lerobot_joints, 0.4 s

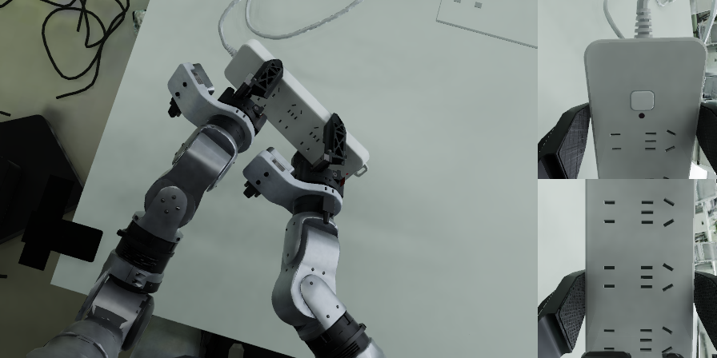R joints -29 -5 45 -1 -44 53 7, 355 -7 111, 90 16 -41, 44 -36 82, 69. L joints -31 7 -5 5 -86 10 46, 402 84 126, 82 -15 -55, 46 -38 80, 69. Camera 140 -5 915, 18 5 -98, 29 -96 0
{"right_j1.pos": -28.9, "right_j2.pos": -4.8, "right_j3.pos": 44.6, "right_j4.pos": -0.5, "right_j5.pos": -43.9, "right_j6.pos": 53.0, "right_j7.pos": 6.8, "right_grip.pos": 84, "left_j1.pos": -30.7, "left_j2.pos": 7.0, "left_j3.pos": -5.2, "left_j4.pos": 4.6, "left_j5.pos": -85.8, "left_j6.pos": 10.5, "left_j7.pos": 46.0, "left_grip.pos": 84}

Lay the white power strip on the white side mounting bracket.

{"right_j1.pos": -28.5, "right_j2.pos": -4.8, "right_j3.pos": 44.6, "right_j4.pos": -0.7, "right_j5.pos": -44.0, "right_j6.pos": 52.8, "right_j7.pos": 6.8, "right_grip.pos": 100, "left_j1.pos": -30.8, "left_j2.pos": 7.0, "left_j3.pos": -5.1, "left_j4.pos": 4.3, "left_j5.pos": -85.9, "left_j6.pos": 10.6, "left_j7.pos": 46.3, "left_grip.pos": 34}
